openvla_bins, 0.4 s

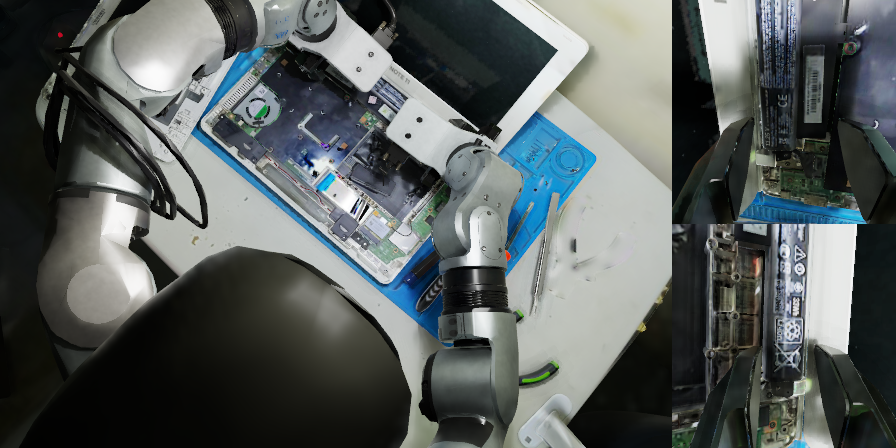R 133 -104 725, -7 -40 91, 57 -77 -29, 28. L -4 -206 742, 18 11 98, -65 76 4, 48. Camera 728, 0 -17 -98

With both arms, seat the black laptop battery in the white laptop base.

125 131 124 129 128 128 89 128 126 118 128 128 128 147
